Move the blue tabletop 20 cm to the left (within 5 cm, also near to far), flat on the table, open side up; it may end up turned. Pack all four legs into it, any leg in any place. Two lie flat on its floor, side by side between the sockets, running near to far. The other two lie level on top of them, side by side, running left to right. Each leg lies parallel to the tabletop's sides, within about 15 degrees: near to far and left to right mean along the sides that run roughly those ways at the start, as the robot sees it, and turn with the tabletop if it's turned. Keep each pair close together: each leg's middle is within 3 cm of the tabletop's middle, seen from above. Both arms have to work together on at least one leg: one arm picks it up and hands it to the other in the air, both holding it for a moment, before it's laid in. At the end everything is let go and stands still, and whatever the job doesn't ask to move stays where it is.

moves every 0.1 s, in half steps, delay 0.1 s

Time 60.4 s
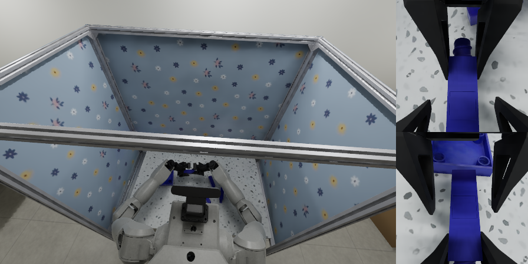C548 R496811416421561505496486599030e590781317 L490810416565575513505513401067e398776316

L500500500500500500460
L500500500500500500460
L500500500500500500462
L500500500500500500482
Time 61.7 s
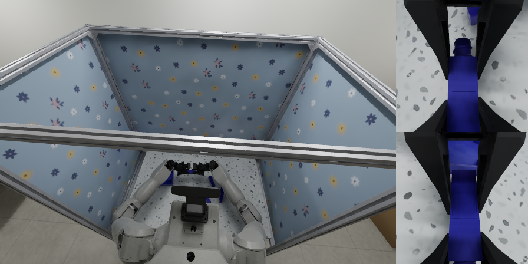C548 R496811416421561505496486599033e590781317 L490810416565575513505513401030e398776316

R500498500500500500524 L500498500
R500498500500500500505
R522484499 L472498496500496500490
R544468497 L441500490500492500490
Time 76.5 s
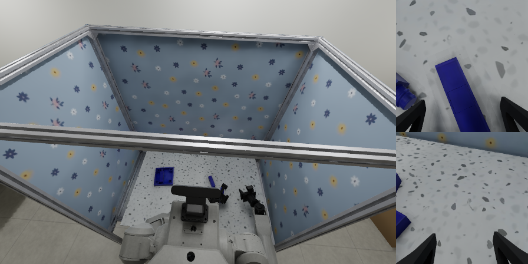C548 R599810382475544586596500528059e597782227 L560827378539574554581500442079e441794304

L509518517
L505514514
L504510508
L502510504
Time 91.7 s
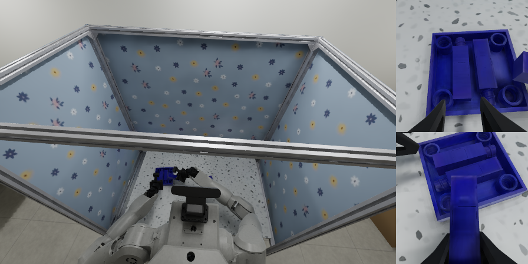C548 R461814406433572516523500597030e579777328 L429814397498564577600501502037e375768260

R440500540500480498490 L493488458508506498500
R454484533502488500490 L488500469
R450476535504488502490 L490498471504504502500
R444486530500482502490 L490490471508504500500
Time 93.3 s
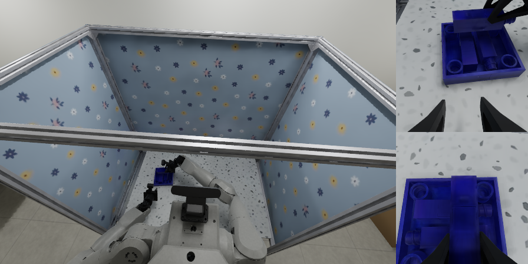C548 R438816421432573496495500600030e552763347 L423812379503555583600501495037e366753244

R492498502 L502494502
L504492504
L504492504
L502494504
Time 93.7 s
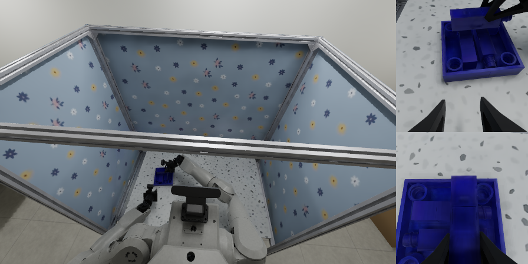C548 R437817421432573495494501600030e550762348 L424812378504555583600500495037e366753243

hold
hold
R498508498
R494516494500498502490
R494514494
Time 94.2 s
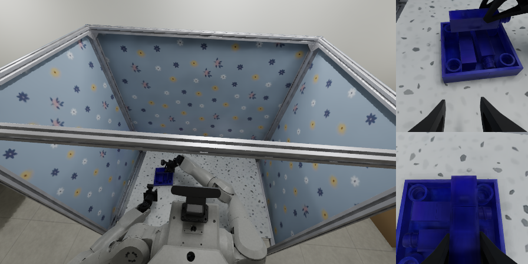C548 R436817421432573495494500600030e550762348 L424811378504555583600500495037e366753243

R494516494
R494516492
R494518492
R496520492
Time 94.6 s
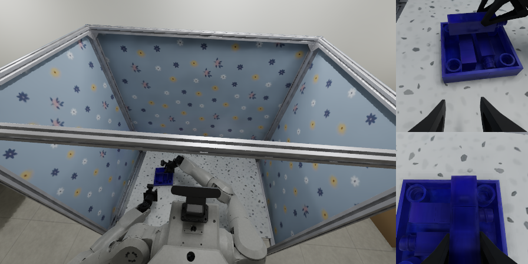C548 R435819420431573495493500600030e548762348 L424811378504555583600500495037e366753243

R498520494
R498520496
R498514496
R498508496
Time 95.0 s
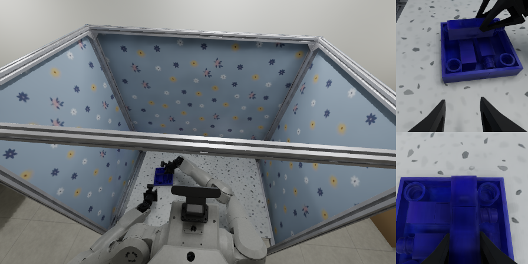C548 R435822420431573495493500600030e548763347 L424811378504555583600500495037e366753243

R498504496
R498504498
R498504498
R498504498
R500502498
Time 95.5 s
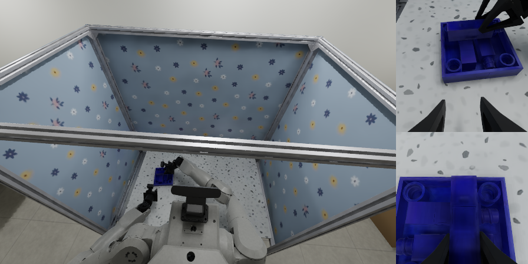C548 R435822420431573495493501600030e547763347 L424811378504555583600500495037e366753243

hold
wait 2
R502500500502500500532
R502500500502500500532
R502500500500500500524
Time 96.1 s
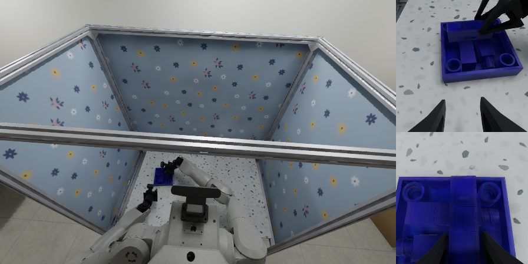C548 R435823420431573495493500600056e547763347 L424811378504555583600500495037e366753243

R500498500500500500505
R500478500
R500456500
R528436496500508502500
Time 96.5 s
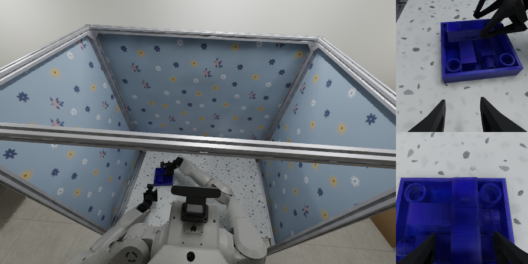C548 R434820419432573495493500600060e551763346 L424811378504555583600500495037e366753243

R554424497502518502500
R580458493502526502500
R589504486500526500500
R586532473498526500500
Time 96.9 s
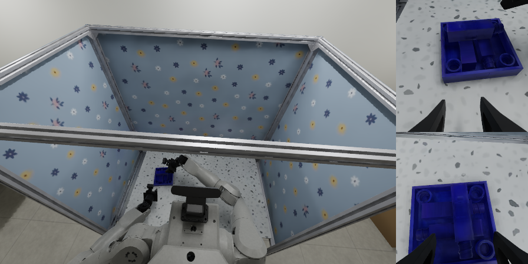C548 R443807420430571506506497600060e562766344 L424811378504555583600500495037e366753243

R551526477496514500500
R547512479498514502500
R553496489502522502500
R567498482502524504500
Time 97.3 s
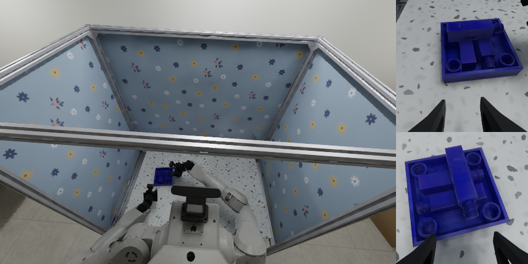C548 R455811416432571515520498598060e573773335 L424811378504555583600500495037e366753244

R555520481498514500500
R557526478496516498500
R561510482498522500500
R567500482502524504500
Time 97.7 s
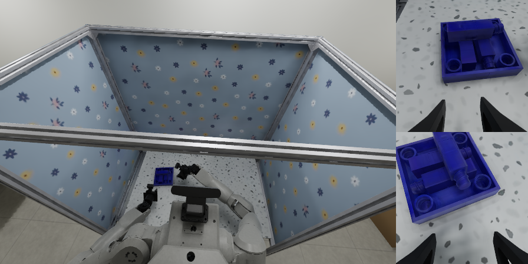C548 R468814414434571525533498594060e582778326 L424811378504555583600500495037e366753244

R547514481498514500500
R551522479496516500500
R561512484500522500500
R569504480502524502500e542516437
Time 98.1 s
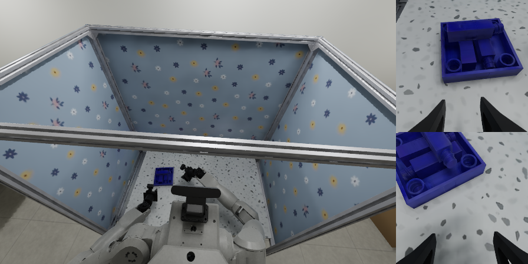C548 R480813413438570536548497587060e588782315 L424811378504555583600500495037e366753244

R547516477498514500500e536504462
R551516481498514500500
R563508488500522502500
R571504482500526502500
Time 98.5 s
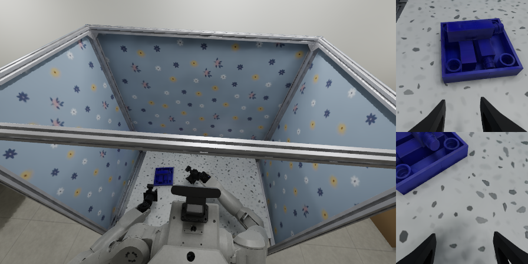C548 R490815410442569543558498581060e594784306 L424811378504555583600500495037e366753244

R547518475498514500500
R542520473498514500500
R557510482500520502500e527502450
R571504484500526502500e531502444
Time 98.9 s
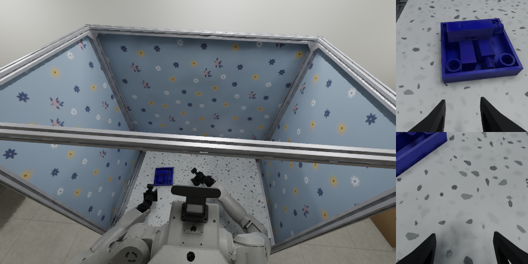C548 R502817407450568553571498571060e598787294 L424811378504555583600500495037e366753244

R549512481498514500500
R549512483500516500500
R557508482500520502500
R569506480500526504500e520500441
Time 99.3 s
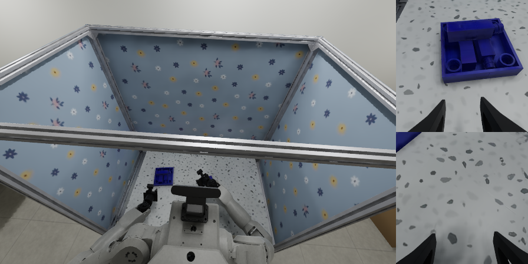C548 R513818405456569558578498562060e601787287 L424811378504555583600500495037e366753244

R541514477498514502500e524494466
R543514479498514500500
R559504488502520500500
R565502486502524502500
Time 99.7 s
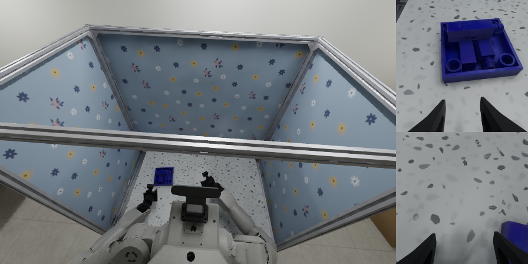C548 R524820403464568564586498550060e604787278 L424811378504555583600500495037e366753244

R539512478498514502500
R529512480498512502500e523490477
R531504488500512502500e525488484
R540496496502510500500
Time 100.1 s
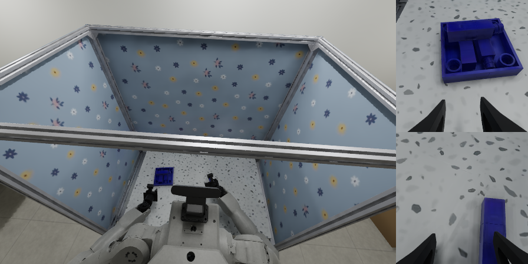C548 R532822399470568567592500540060e605787271 L424811378504555583600500495037e366753244

R536496500504510500500
R519504491500508502500
R511506489
R512502493500504500500e518490499
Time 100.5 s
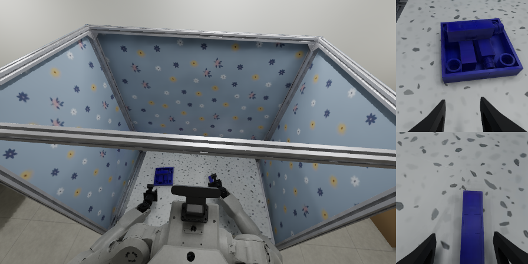C548 R539823399475567570594499534060e608786268 L424811378504555583600500495037e366753244

R514496497502506500500e522488503
R518494499502506500500
R520494503502506500500
R510496501
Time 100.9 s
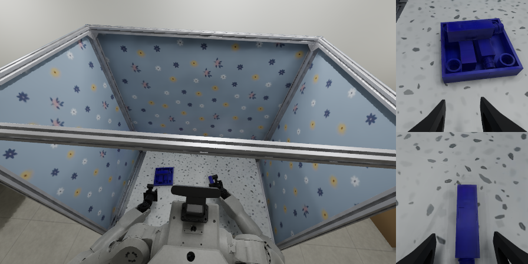C548 R543822399478567571595499530060e610784267 L424811378504555583600500495037e366753244

hold
R496500498
R498498500
R498496500e508496505
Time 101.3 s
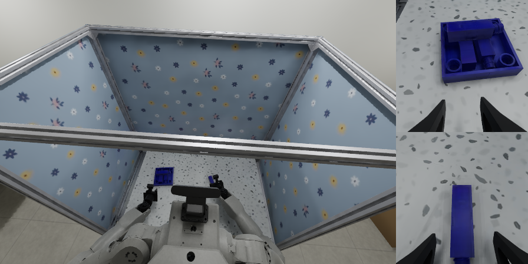C548 R543823398479567571596499529060e611784267 L424811378504555583600500495037e366753244

hold
hold
R502496506
hold
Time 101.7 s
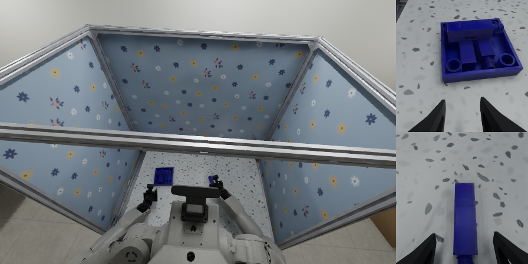C548 R542823398478567571595500530060e611784267 L424811378504555583600500495037e366753244

hold
hold
hold
R498512506500500500508
R495522514498498500508
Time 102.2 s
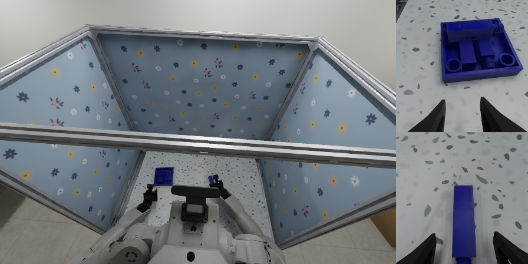C548 R542822398478567571596500530061e611784267 L424811378504555583600500495037e366753244

R497518512498500500505
R501516510
R496520504e507496510
R496520502e509494511
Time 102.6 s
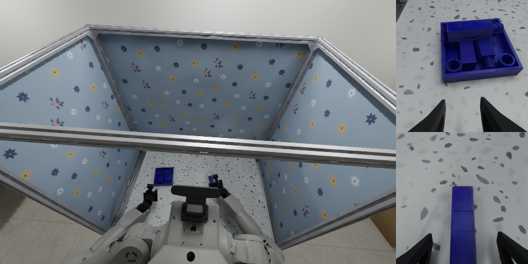C548 R541826400478567571595500530067e611784269 L424811378504555583600500495037e366753244

R502514502
R510510505
R504512504
R502518500
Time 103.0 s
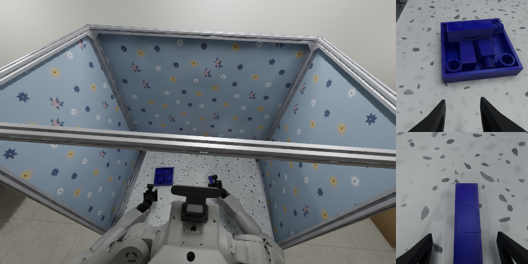C548 R541829401478567571596500530067e611784270 L424811378504555583600500495037e366753244

R500520498
R500516498
R500508500
hold
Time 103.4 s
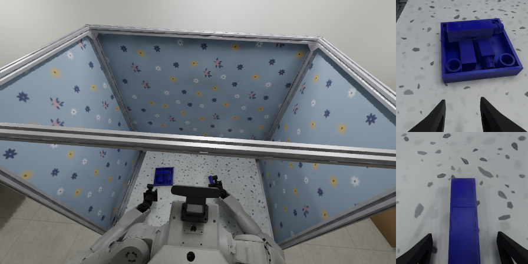C548 R542831400478567571596500529067e611784271 L424811378504555583600500495037e366753244

hold
hold
R498502500500498500460
R498502500500498500460
R500500500500500500462
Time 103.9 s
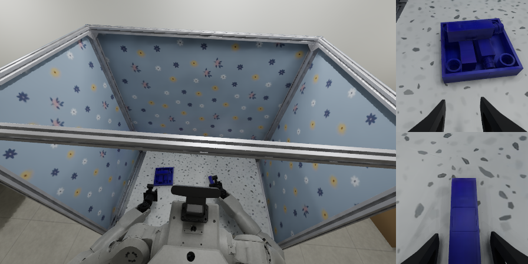C548 R541831400478567571595500530043e611784271 L424811378504555583600500495037e366753244

R502498500500500500482
R502500498500500500486
R500500498500500500486
R500498498500500500486
hold
R500480500
R500460500
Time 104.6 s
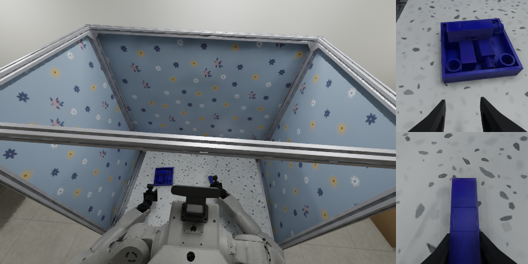C548 R541831400478567570595500530029e612783272 L424811378504555583600500495037e366753244

R462440504500486502490e516488529
R426438507500474502490e515486553
R415452513502470500490
R427462523506474500490
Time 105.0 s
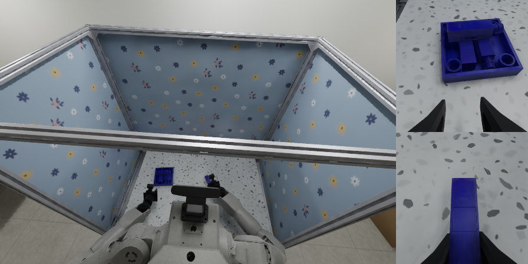C548 R532824399470569566591501541029e613782276 L424811378504555583600500495037e366753244

R431476518504474500490
R429484514500474500490
R431484516500474500490
R431480518502476500490
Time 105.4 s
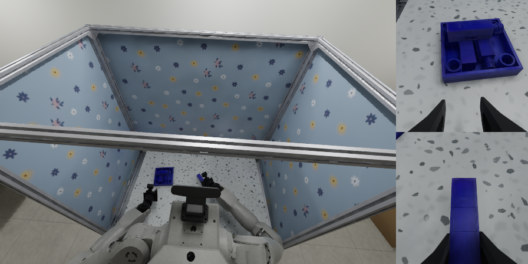C548 R515820401455568558580501560029e612781288 L424811378504555583600500495037e366753244

R431478520504476500490
R427482519502474500490e491482573
R427482515502474500490e489480575
R429476520504474500490
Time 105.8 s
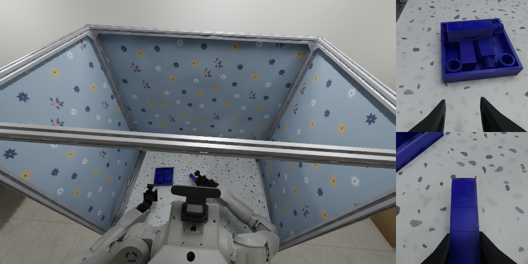C548 R501819401446569548567502574029e609779300 L424811378504555583600500495037e366753244

R430472526504476502490
R427476523504476502490
R425480517502476500490
R425482515502474500490
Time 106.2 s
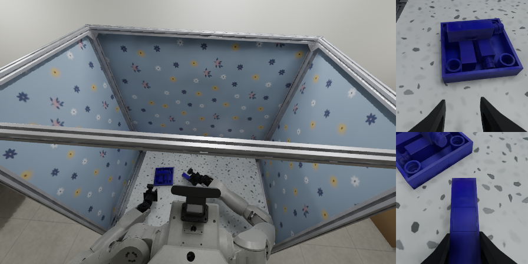C548 R489816404438568540555501583029e605776312 L424811378504555583600500495037e366753244

R425480517502474500490e466474572
R427476521504476502490
R425474521504476502490
R425476519502476502490
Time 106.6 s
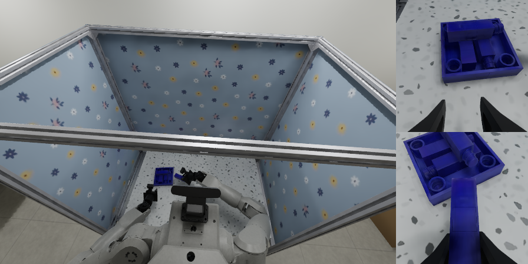C548 R474815405432568528539501592030e598772324 L424811378504555583600500495037e366753244

R423478515502474500490
R421480515502474500490
R421478517504474502490
R421478517504474502490
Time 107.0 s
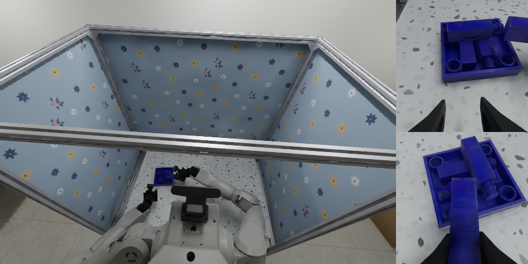C548 R458812406427568513519502598030e586767337 L424811378504555583600500495037e366753244

R427478515502476500490
R435482512502480500490
R448482509502484502490
R460496508502488502490
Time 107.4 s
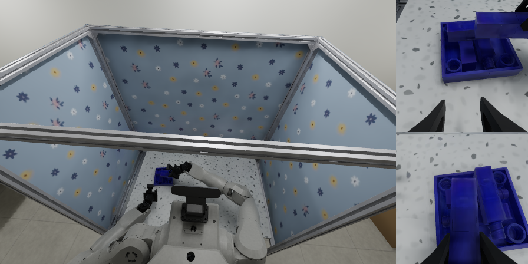C548 R446810408426567503505501600030e576763345 L424811378504555583600500495037e366753244

R468506506500490500490
R474510506500492498490
R476506503500492500490
R478500503502492502490
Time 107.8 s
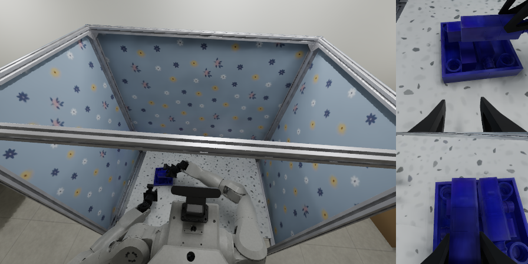C548 R441812408426568497498502600030e569761348 L424811378504555583600500495037e366753244

R480500503502494502490
R484500505502496500490
R484502503500496500490
R484502501500494500490
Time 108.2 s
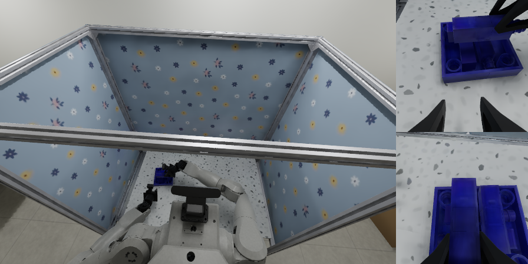C548 R438813409426567495495501600030e566760349 L424811378504555583600500495037e366753244

R488498501
R494496502
hold
hold
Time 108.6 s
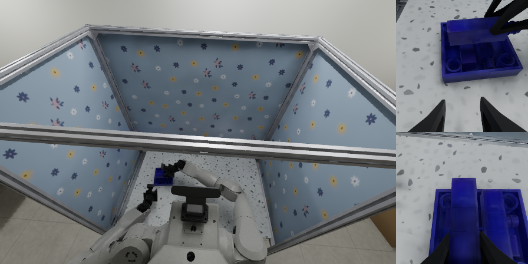C548 R436813409426567494493501600030e564760350 L424811378504555583600500495037e366753244

hold
R498512502
R496526504
R498532502
R496528498
R496526494
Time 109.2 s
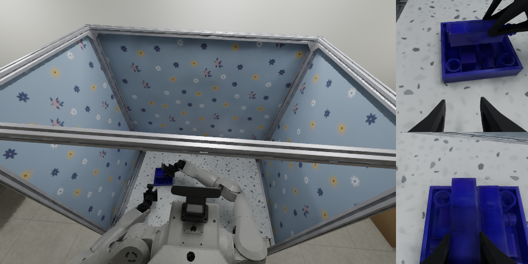C548 R436817411426567495493500600030e562760349 L424811378504555583600500495037e366753244

R498516496
R498512496
R498514498
R498518498
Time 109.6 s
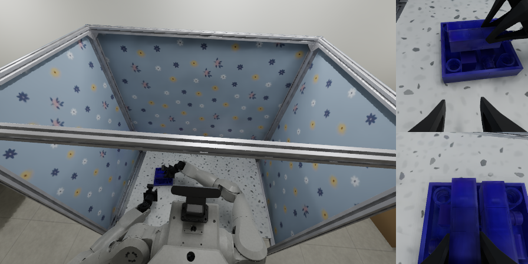C548 R436820410426567494493500600030e561761349 L424811378504555583600500495037e366753244

R498518496
R498516494
R498510496
R498504496
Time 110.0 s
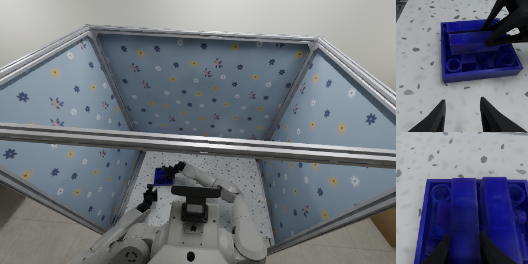C548 R436822410426567494493500600030e560762348 L424811378504555583600500495037e366753244

hold
hold
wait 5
R500502500502502500514
R500500500502502500506
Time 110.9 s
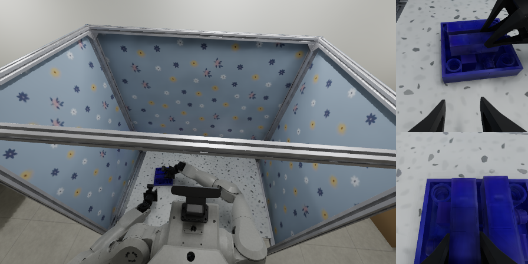C548 R436823410426567494493501600030e560762348 L424811378504555583600500495037e366753244

hold
hold
R500494506
R501490510
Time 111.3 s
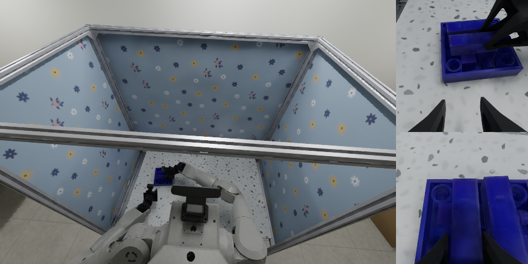C548 R436823410426567495493500600035e560762348 L424811378504555583600500495037e366753244

R500486508
R502484508
R500480506
R500478504
R504464506
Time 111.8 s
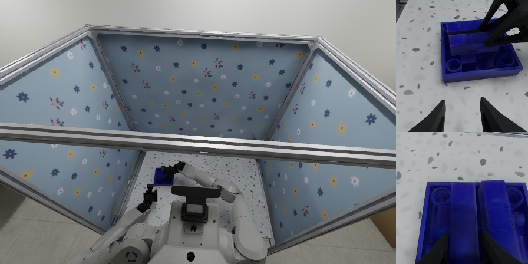C548 R435820410426567495493500600035e561761349 L424811378504555583600500495037e366753244

R508448505
R533430510
R555420513
R579426517
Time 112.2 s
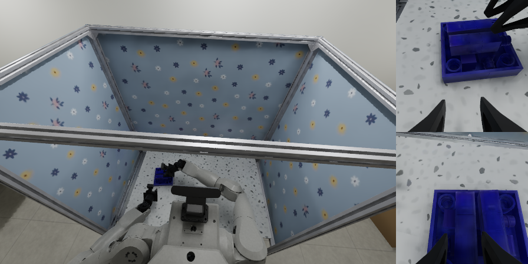C548 R439808409426567494492500600035e568758350 L424811378504555583600500495037e366753244

R591434520
R559462512
R526486506e518502495
R498498496e494508496
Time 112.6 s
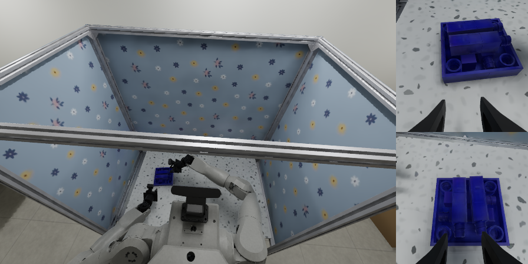C548 R452799414426567496494499600035e579755351 L424811378504555583600500495037e366753244

R489504489
R493504490
hold
hold
